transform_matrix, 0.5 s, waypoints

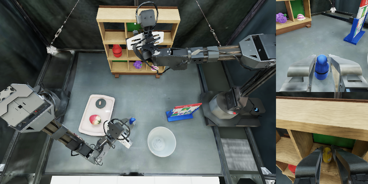R 251 -9 315, 92 31 -25, 32 -95 -1, 13. L -82 13 67, 73 -64 -26, -66 -75 0, 21. Camera -259 -7 723, 46 -1 -89, 1 -100 2
right matrix: 0.235 0.323 0.917 0.251 0.073 -0.947 0.314 -0.009 0.969 -0.007 -0.246 0.315; gripper: 0.013
left matrix: 0.196 -0.660 0.726 -0.082 -0.173 -0.751 -0.637 0.013 0.965 -0.001 -0.261 0.067; gripper: 0.021

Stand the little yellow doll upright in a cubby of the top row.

right matrix: 0.232 0.316 0.920 0.258 0.073 -0.949 0.308 -0.010 0.970 -0.004 -0.243 0.309; gripper: 0.007
left matrix: 0.195 -0.660 0.726 -0.081 -0.174 -0.751 -0.637 0.013 0.965 -0.002 -0.261 0.067; gripper: 0.000
